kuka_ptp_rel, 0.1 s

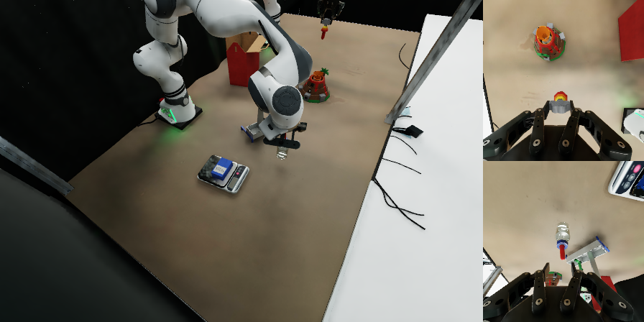R joints -2 30 -9 -97 37 104 45, 604 -498 178, -17 55 -81, -95 -30 0, 54. L joints -18 -3 -11 -121 0 119 61, 469 267 299, 0 0 -100, -100 -1 0, 49. Camera 811 -1087 771, -37 48 -80, 84 54 -6

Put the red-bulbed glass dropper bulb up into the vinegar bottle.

R: PTP_REL {A1 1.59, A2 -1.68, A3 -0.51, A4 -2.27, A5 -1.26, A6 3.27, A7 2.30}
R: GRIP(53.7)
L: GRIP(8.5)
